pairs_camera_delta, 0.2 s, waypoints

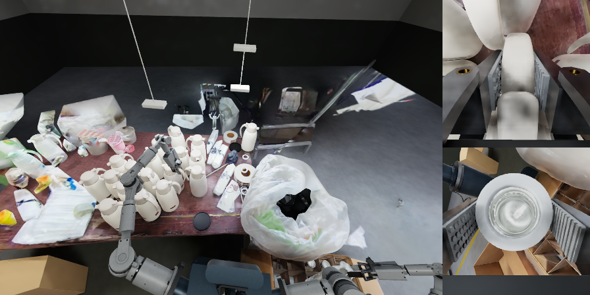R 638 616 832, -83 35 44, 52 19 83, 59. L -303 172 1221, 22 71 67, -25 71 -66, 23. Camera 1271, 3 -69 -73

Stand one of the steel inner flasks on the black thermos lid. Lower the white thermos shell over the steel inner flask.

R: position x=-50 y=-37 z=-14 rotation rx=-2.3 ry=-8.7 rz=+4.1 grip=-41 | L: position x=+0 y=+0 z=+0 rotation rx=+0.0 ry=-0.1 rz=-0.2 grip=-23
